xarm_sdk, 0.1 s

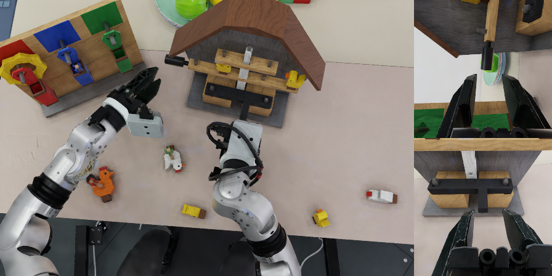R 348 -107 85, 87 -14 -47, -16 -99 0, 34. L 418 70 130, 81 -55 -21, -28 -6 -96, 31. Camera 141 -49 820, 24 2 -97, 7 -100 0
right.set_servo_cartesian([348.3, -107.2, 84.7, 179.4, -61.8, -8.7])
right.set_gripper_position(356)
left.set_servo_cartesian([418.0, 69.5, 130.4, -102.2, -11.6, -122.0])
left.set_gripper_position(323)

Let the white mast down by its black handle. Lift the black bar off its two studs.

right.set_servo_cartesian([349.1, -99.7, 87.4, 180.1, -62.7, -9.1])
right.set_gripper_position(352)
left.set_servo_cartesian([426.1, 63.5, 133.2, -103.0, -8.5, -122.9])
left.set_gripper_position(337)
